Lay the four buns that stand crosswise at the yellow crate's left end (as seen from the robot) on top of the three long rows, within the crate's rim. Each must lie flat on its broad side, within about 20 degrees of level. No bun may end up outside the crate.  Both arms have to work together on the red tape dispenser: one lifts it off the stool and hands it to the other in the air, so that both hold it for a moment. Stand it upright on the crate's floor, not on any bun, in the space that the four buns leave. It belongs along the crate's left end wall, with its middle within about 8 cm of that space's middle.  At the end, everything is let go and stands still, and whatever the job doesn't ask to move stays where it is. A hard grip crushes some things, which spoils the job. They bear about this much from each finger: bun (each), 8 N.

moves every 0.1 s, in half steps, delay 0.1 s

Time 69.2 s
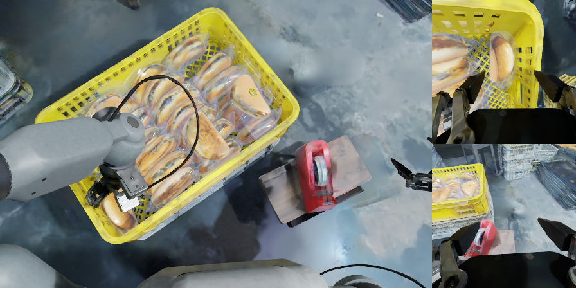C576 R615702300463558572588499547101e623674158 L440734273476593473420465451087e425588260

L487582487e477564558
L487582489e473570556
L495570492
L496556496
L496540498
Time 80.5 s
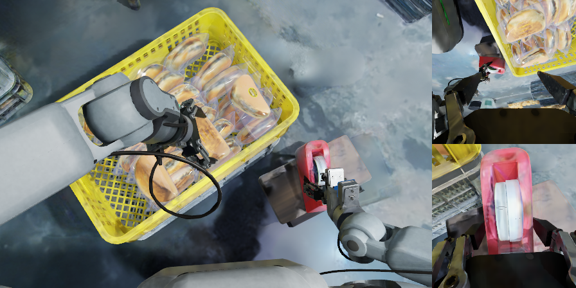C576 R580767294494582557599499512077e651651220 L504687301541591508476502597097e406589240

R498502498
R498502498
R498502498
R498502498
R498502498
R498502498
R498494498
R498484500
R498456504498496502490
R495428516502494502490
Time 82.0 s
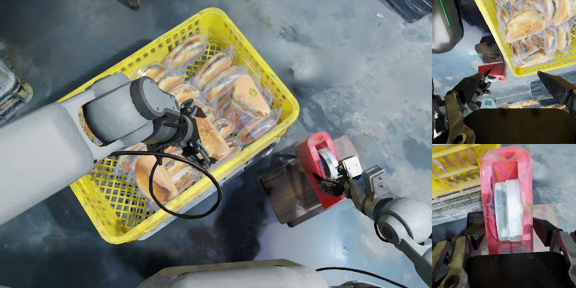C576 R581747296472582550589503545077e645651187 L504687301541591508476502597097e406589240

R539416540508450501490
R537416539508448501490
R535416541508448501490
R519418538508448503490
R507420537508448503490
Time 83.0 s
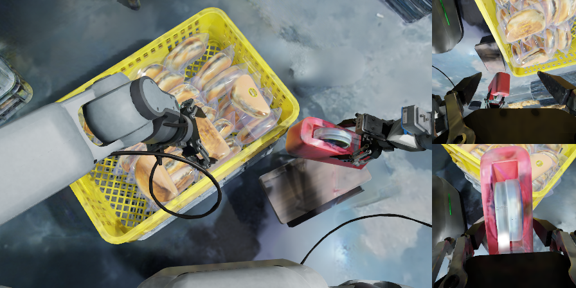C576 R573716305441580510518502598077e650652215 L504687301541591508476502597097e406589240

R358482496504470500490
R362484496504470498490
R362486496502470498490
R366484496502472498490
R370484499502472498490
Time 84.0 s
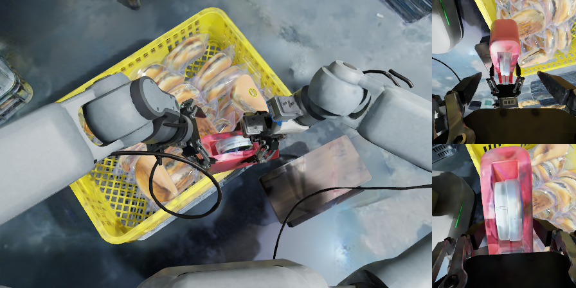C576 R517715302446583485476502597077e636647267 L504687301541591508476502597097e406589240

R491490507
R495490506
R495490506
R495490506
R495490506
R497490506
R497492506
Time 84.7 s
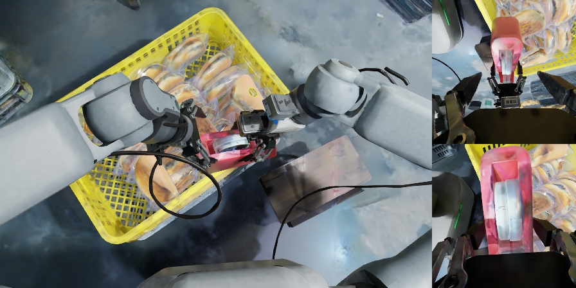C576 R516714302446583486476501597077e635647269 L504687301541591508476502597097e406589240

R498496504
hold
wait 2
L504510502
L506518503
L516542503e538478519
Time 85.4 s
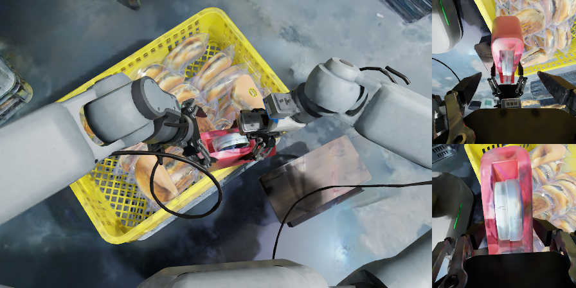C576 R516713303445582486476501597077e635646269 L504688301541591508476502597097e407588241

L524562504e554476531
L522576504500500504495
L524580504498500502495
L522566500
L518550500
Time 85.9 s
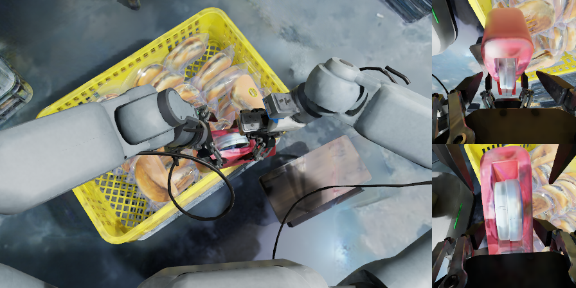C576 R516713303445582486476501597077e635646269 L510704303541591509476501597093e417586250

L514532501
L510522501e523498516
L508512501e520492506
L502510502
L500504502500500500460
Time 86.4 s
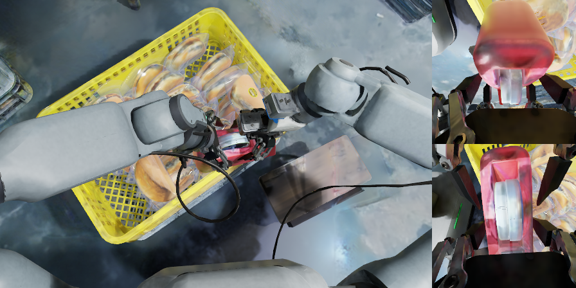C576 R516713303445582486476501597077e635646269 L513710303541591508477502597093e422587256

L500502502500500500460
L500500500500500500460
L500500502502500500460
L500500502502500500460
L500500502500500500460
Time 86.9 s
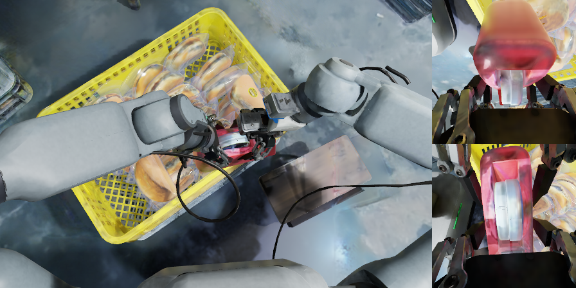C576 R516713303445582486476500597077e635646269 L513711303541591508477502597075e422587256

hold
hold
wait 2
R500500498500500500514
R500500498500500500507
R500500498500500500505
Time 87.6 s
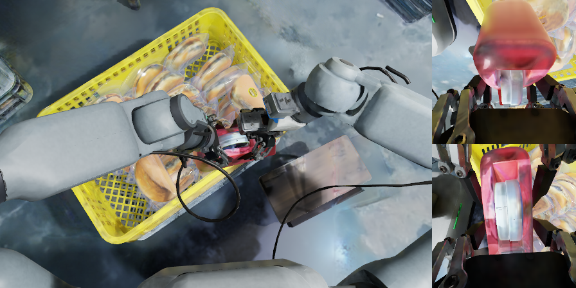C576 R516713303445582486476500597077e635646269 L513711303541591508477502597075e422587256

R506510499 L506494503
R506510499 L506494503
R504508498 L506494503
R504502500500500498518 L504496502
R504498500500500500518 L502498502
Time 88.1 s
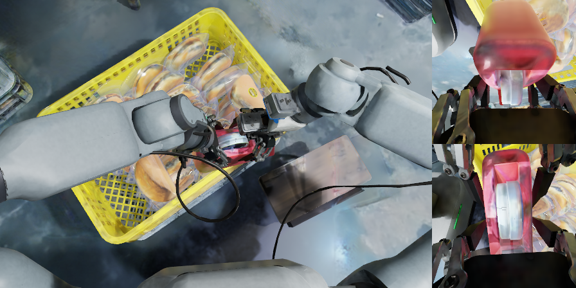C576 R516713303445582486476500597085e636646268 L513711303540591507477503597075e422587257

R526462506500500500513
R549426512e517460465
R562410528e520454458
R568414528
R588442530 L488498501502492500490e499492486
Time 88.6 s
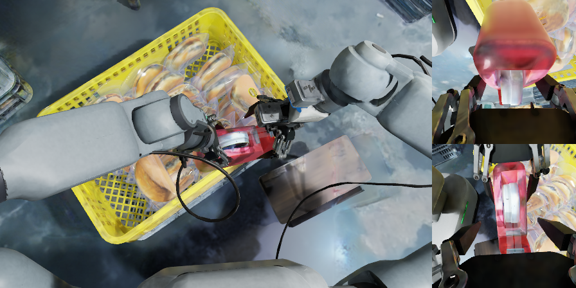C576 R526700304446582485475501597100e639641261 L513711303540591507477502597075e421587256

R606466531 L476498504502486500490e490492479
R598486527 L444502503500470500490
R582494523e516496459 L422504501498456500490
R557498517e508490473 L408506500498450504490
R537498513 L410504496498448502490
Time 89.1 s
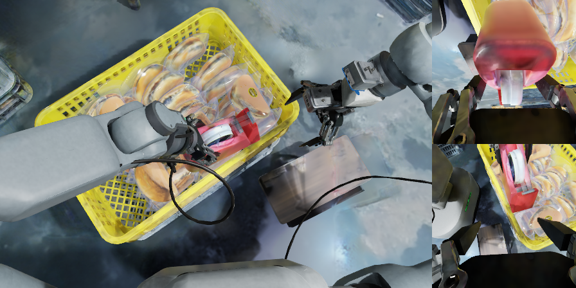C576 R546694308445583486475501597100e644640250 L504710306539590517456502590075e416586249

R517498508 L408504498498448502490
R508498505 L412504498498448502490
L416502501500448502490
L415500503500448502490e470508457
Re498482498 L415502503500448502490e469512463
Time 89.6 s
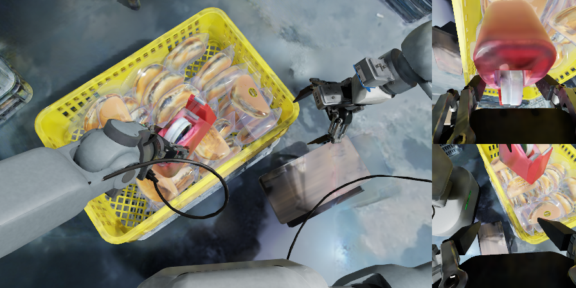C576 R551694310445582486476501597100e645640248 L479710307524591534416502555075e409584234

Re498480498 L420502501500448500490
R500498504 L420502501500448500490
L417500503500448502490
L413500504500446502490e485508483
L413500506500448502490e479514488
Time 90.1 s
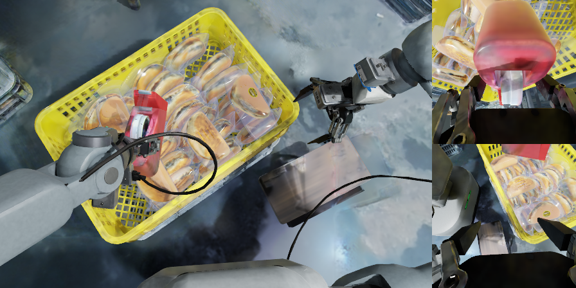C576 R551694310445583486476500597100e645638248 L458710309506591541400503508075e405585227

L413500504500448500490
Re498482498 L409498508500448502490
Re496480498 L400498501500448502490
L396500493500448502490e472522481
L408506474500458502490e461532468
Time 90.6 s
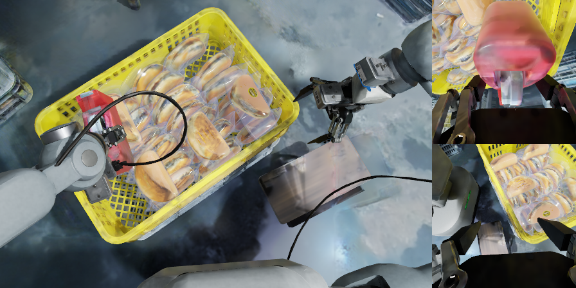C576 R551694310445583486476500597100e644636248 L438710309488591539406503465075e403587224

L423516459500468502490
L460548454500484502490
L490576457498494502490e471534528
L516596457e471542558
Re496480498 L520600460
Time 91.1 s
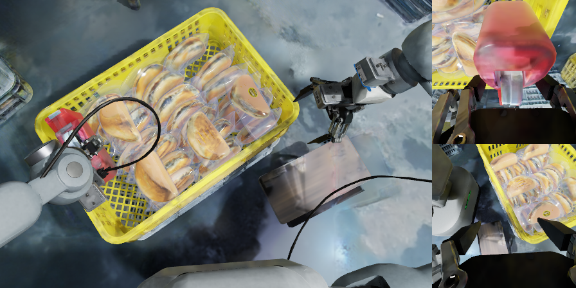C576 R551694310445582486476500597100e644635247 L423717302477590537418503443075e394594221

Re496478498 L525596466
L527594464
L523588466e493554584
L521584470e489562575
L514564479
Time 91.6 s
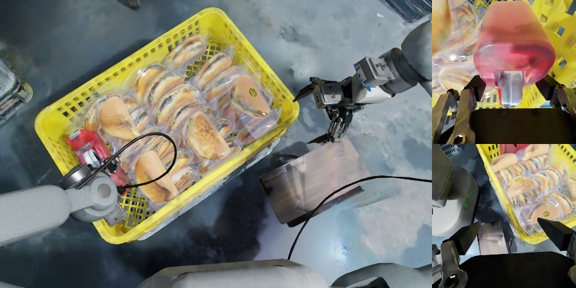C576 R551694310445582486476500597100e644633247 L428742295477590536418502442075e392606242

L509546487
Re496482498 L504526496
Re496480498 L504518498e489524507
L502512496e486522499
L504508496
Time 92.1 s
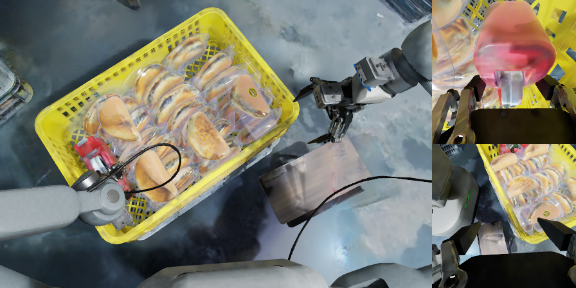C576 R551694310445583486476500597100e644631247 L429751294477591535418502442075e390614250

L505504494
L505502494
L505502494
L505502494
L505502494
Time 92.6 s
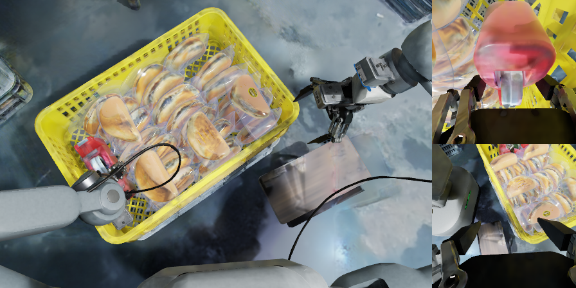C576 R551694310445582486476500597100e643630247 L429751294477591535419502442075e389615250

L504502496
L502502496
L502502496
L502502496
L502502496500500500514
L500502496500500500507
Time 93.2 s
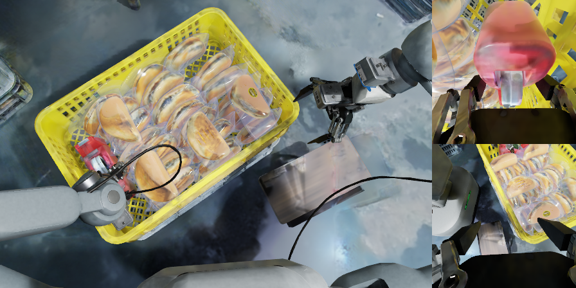C576 R551694310445582486476500597100e643630247 L429751294477591535418502443075e390615250

L500502496500500500505
L496502498
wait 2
L494478503
L491454509
L490432519
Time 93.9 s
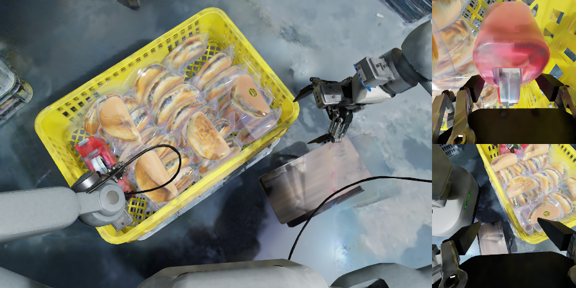C576 R551694310445582486476500597100e643630247 L429750293477591535418501443081e389614249

L490422521e477480414
L487406533e476486406
L488396543
L486402549
L486416545
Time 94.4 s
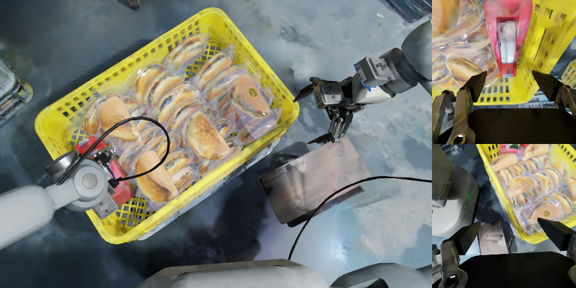C576 R551694310445582486476500597100e643630247 L425728299477591534418501443081e386608229

L489444529e493504469
L492464521e492508481
L499486508
L500494504
hold
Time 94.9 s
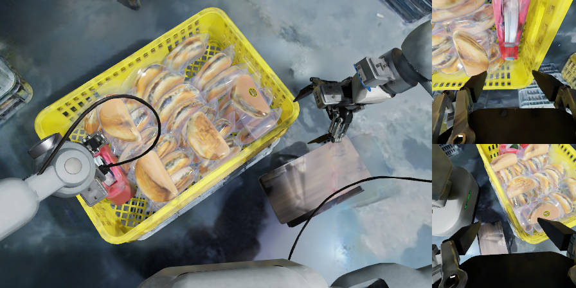C576 R551694310445582486476500597100e643630247 L424718304477591536418502443081e385607222

hold
hold
hold
hold
hold
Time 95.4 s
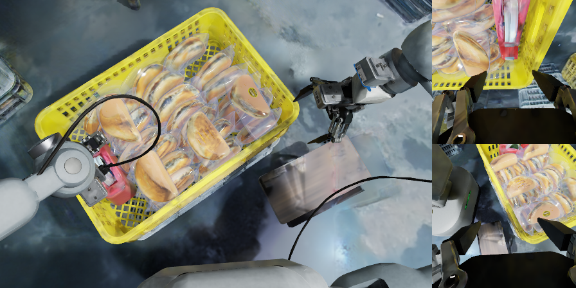C576 R551694310445582486476500597100e643630247 L424718304477591536418502443081e385607222

hold
hold
hold
hold
hold
